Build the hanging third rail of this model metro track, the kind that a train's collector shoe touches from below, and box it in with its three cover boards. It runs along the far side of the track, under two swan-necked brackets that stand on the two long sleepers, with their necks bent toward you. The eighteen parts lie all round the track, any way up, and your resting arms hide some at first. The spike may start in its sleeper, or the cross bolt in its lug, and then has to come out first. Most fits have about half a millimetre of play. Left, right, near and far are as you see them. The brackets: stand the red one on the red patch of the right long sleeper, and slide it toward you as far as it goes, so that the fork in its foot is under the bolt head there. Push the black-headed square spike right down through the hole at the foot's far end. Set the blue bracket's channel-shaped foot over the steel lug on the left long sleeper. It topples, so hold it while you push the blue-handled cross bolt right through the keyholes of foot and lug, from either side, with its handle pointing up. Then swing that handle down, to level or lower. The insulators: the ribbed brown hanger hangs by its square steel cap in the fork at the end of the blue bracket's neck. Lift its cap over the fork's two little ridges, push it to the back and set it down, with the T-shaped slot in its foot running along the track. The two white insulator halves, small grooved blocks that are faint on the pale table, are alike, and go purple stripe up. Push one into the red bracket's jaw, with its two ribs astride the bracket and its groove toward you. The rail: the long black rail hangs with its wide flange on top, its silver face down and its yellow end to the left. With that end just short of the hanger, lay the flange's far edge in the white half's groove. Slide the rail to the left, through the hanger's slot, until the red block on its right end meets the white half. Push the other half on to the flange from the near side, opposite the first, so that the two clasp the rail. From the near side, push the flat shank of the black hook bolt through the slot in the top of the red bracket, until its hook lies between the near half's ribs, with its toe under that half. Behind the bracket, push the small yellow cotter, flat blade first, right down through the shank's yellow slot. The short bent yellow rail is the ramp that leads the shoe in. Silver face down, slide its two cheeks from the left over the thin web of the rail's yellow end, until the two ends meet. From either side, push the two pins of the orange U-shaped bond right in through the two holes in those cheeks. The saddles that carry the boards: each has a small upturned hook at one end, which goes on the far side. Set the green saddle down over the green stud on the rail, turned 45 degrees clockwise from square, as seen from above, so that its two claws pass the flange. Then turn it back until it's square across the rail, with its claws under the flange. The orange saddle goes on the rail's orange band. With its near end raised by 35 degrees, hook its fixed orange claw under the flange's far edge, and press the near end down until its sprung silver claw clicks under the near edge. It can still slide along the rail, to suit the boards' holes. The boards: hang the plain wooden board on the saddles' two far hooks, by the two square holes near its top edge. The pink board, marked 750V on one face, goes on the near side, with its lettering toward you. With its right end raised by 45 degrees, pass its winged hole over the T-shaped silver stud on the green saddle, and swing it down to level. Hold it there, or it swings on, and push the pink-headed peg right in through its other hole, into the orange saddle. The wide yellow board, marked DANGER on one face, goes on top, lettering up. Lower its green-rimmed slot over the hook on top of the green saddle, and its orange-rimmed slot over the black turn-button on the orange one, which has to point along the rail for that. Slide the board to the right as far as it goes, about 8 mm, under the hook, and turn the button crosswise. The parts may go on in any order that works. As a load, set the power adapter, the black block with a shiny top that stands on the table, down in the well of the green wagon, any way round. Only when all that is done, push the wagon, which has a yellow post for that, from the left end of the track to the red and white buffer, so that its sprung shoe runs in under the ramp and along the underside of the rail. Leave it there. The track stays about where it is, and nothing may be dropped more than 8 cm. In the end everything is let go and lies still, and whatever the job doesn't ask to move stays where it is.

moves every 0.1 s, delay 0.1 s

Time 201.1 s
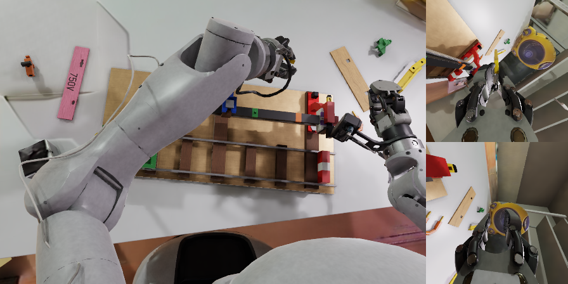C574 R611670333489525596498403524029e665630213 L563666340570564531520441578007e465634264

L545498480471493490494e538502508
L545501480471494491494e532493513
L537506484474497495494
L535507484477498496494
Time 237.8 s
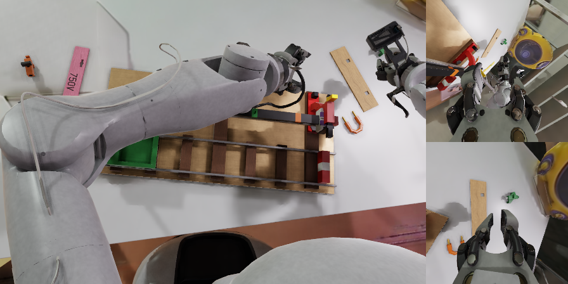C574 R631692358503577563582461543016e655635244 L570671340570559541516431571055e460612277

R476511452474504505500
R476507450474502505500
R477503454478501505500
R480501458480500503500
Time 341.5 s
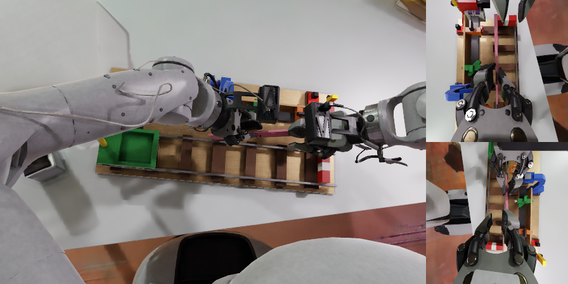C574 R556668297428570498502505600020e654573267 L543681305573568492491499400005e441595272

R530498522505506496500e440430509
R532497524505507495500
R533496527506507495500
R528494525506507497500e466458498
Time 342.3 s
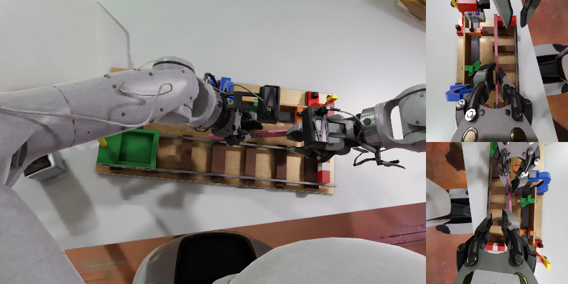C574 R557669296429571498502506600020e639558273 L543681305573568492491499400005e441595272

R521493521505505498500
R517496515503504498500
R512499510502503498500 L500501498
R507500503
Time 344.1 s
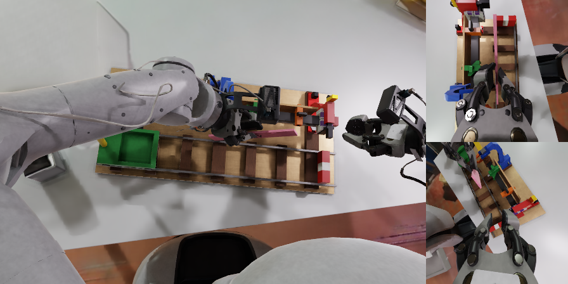C574 R593669304429562532558528576020e658558255 L543681305573568492491499400005e442596272

R549509501486528504500 L508499501500500497496
R549510499486528503505 L511499501500500496496
R548512498486527502505 L513498502500500495496
R547514495485527500500 L515498503500500494496
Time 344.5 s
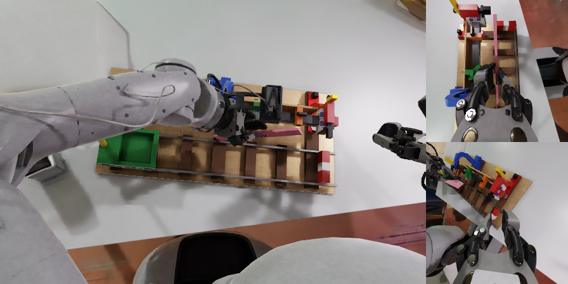C574 R611673304439566545579543544023e661557248 L546681305576565492491499400005e443597272

R548514494485527498500 L517498504501500493496
R547514491486526496500 L515498504501500493496
R546515490486526494500 L512499503500500494496
R545516489486526493500 L510499504500500495496
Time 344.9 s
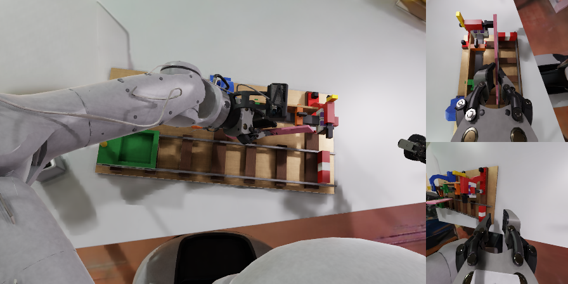C574 R634680300465579550589544492024e660554247 L553680307582556493491501400005e445601273

R544516489487526493500 L510499505501500496496
R543517487489526492505 L508498505501500497496
R542518487490526491505 L506498505500500497496
R541519486491527490500 L505498505
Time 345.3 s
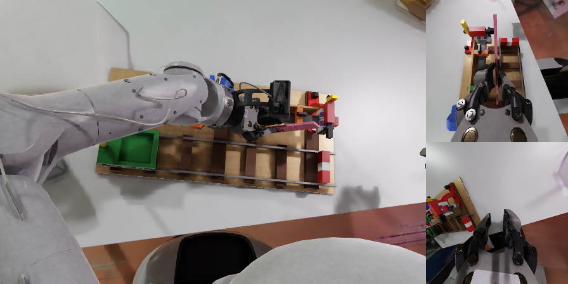C574 R651686296491589544584531455027e659553248 L555680308585552493491502400005e447603274

R540518487492527490500 L504499505500500498496
R539519487493527490500 L503499504
R539520488495527490500 L502500504
R538522487496527490500 L502499502
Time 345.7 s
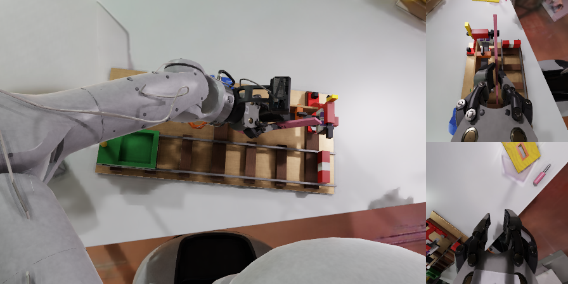C574 R670694289522593531561512421029e662559249 L556680310586551493491502400005e449604275

R539522486497528489500 L502498501
R534522488499526491500 L501498500
R530522489499523492500
R524519491499516495500
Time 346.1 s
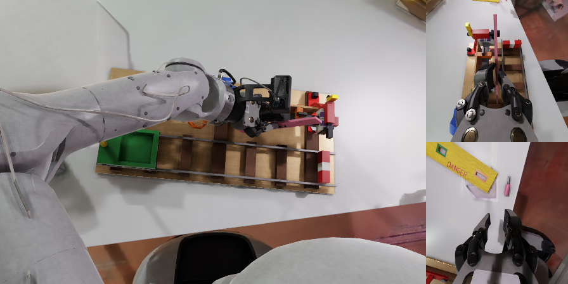C574 R688702282548587511523501403029e668571248 L557680310586551493491502400005e449604275

R518516494500509498500
R513512496500504499500
R508510497
R503506499
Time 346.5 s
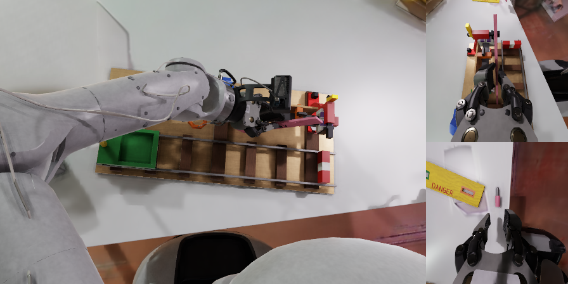C574 R694707281550586508515500401029e670578248 L557679310586550493491502400005e449604275

R501502500
hold
hold
L500500502
L500500503
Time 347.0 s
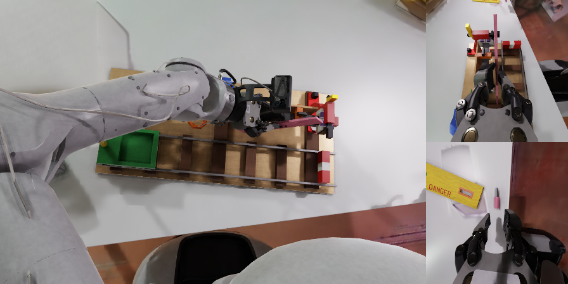C574 R694708280550586507515500401029e670579248 L557679310586550493491502400005e449604275

L500500504
L501500504
L501500503
L501499503
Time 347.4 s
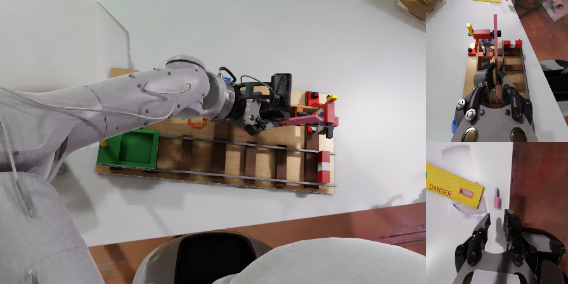C574 R694708281550586508515500401029e670579248 L557679312586551493491502400005e450604275

L500499502
hold
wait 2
R503505501 L501500502
R506510502 L501500503
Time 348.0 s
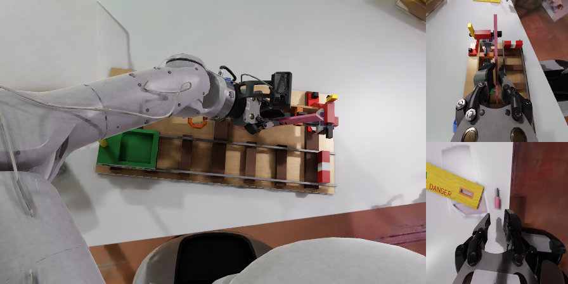C574 R694708281550586508515500401029e670579248 L557679312586550493491502400005e450604275

R507513500 L500500503
R507513499 L500500503
R506511498 L500500502
R505509498 L501500501
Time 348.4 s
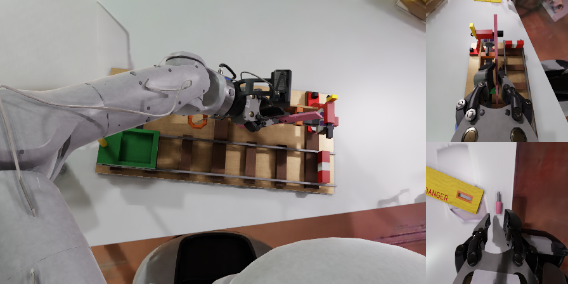C574 R697713282550586508515500401029e670583249 L557679313586550493491502400005e451604276

R503507499
R502505500
R501502500500500499471
R500501500500500499471
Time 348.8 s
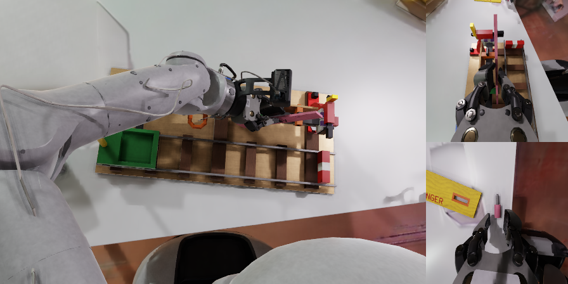C574 R698715281550586508515500401022e670585250 L557679314586550493491502400005e451604276

R500500500500500500485
R500500500500500500489
R500500499500500500489
R500501499499500500489
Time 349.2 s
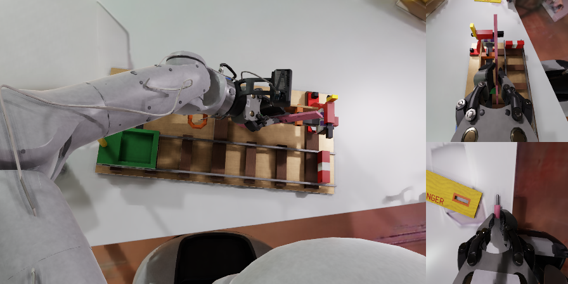C574 R698715282550586508515500401012e669585250 L557679314586550493491502400005e451604276

hold
hold
R500498499
R500496499
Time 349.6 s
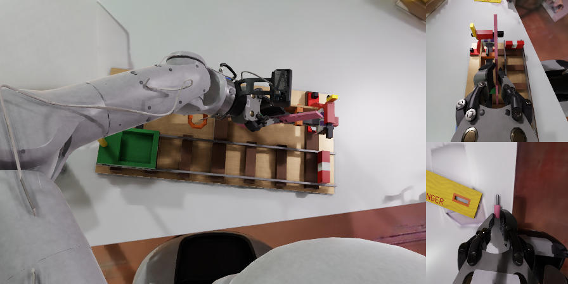C574 R698715282550586507515500401012e669585250 L557679314586550493491502400005e451604276

R500490499
R500487499
R500490501
R500491501
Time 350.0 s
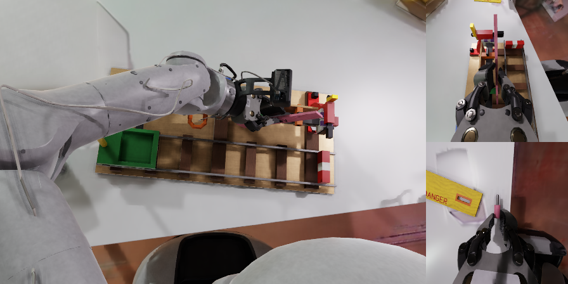C574 R698711281550586507515499401011e670582248 L557679314586550493491502400005e451604276

R500491500
R500492500
R500493500
R500493500
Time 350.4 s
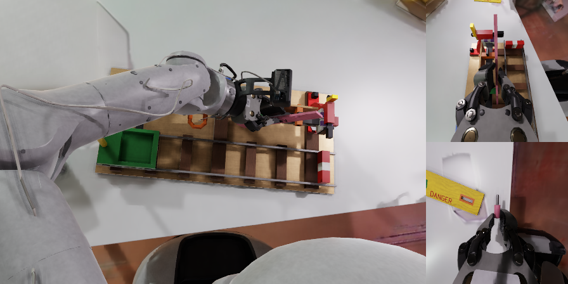C574 R698708281550586507514500401011e670579247 L557679314586550493491502400005e451604276

R500492501
R500493501
R500496500
hold
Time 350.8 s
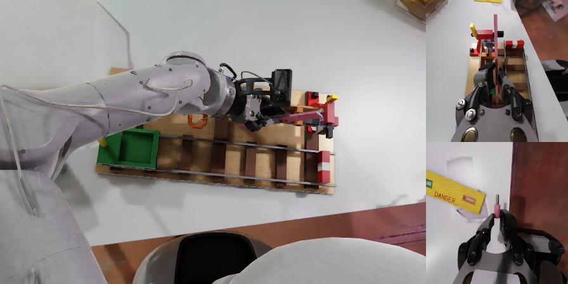C574 R698705282550586507515500401011e670577246 L557679314586550493491502400005e451604276

hold
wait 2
R493496501 L501502500500500504496
R486493501 L503504500500500508496
R472494504501495501490 L504503499501501510496
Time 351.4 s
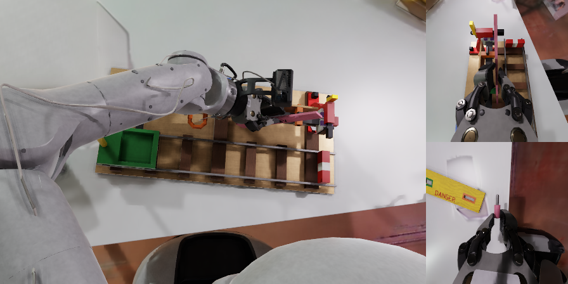C574 R696704281550586507514499401011e670577247 L557680314584554493491501400005e452603276

R462496504501490501490 L503504498501501511496
R450497504502482502490 L504505498502501512496
R443498506502476503490 L504505498502502512496
R441499503501475504490 L504506498501502513496
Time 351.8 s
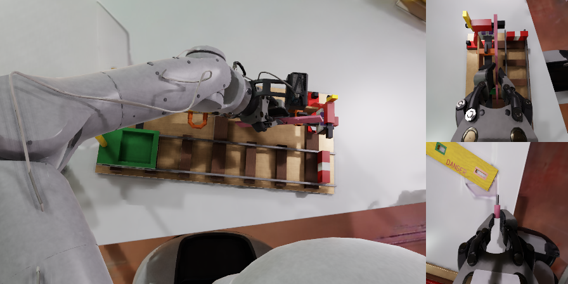C574 R680703284546587519533503406011e668574249 L559682313574567494490502400005e455599279

R440499503501474505490 L503506499501501514496
R440497504500474507490 L503506498502501514496
R440495503500475508490 L503507498502501515496
R440493504501476510490 L503507499501501514496
